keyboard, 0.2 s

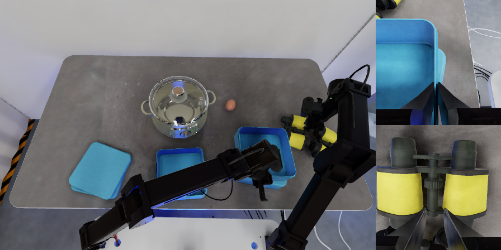R 505 711 370, -5 100 2, 38 0 93, 21. L 283 657 146, 69 73 -3, -2 -2 -100, 4. Camera 795, 2 89 46, 100 -2 0

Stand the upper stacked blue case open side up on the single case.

R> r4 L> r2 x4
